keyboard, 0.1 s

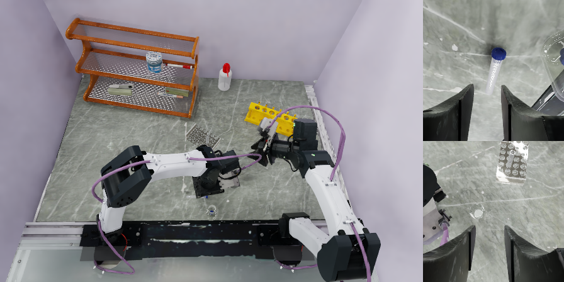R 182 760 417, -81 43 40, 44 -1 90, 33. L 3 913 319, 5 100 0, 20 -1 -98, 31. Camera 948, 5 86 51, 100 -6 0

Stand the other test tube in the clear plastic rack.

-
